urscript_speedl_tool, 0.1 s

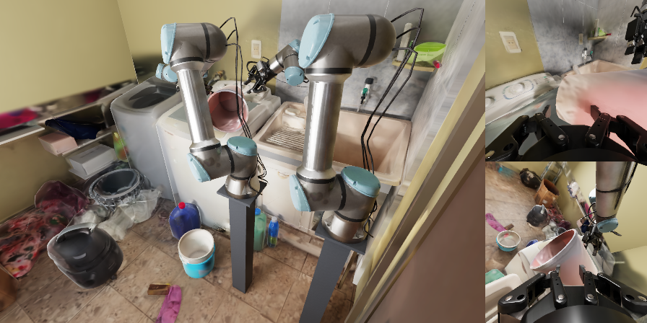R 26 339 1179, -68 64 35, -30 -68 67, 46. L -170 411 1348, 84 45 30, 30 8 -95, 87. Camera 1442, 0 56 83, 100 0 0

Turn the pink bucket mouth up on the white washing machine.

speedl(in_tool([0.056, -0.018, -0.006, -0.39, -0.22, -0.06]), a=5) # right
rq_move(122) # right
speedl(in_tool([0.000, 0.000, 0.000, 0.00, 0.00, 0.00]), a=5) # left
rq_move(1) # left
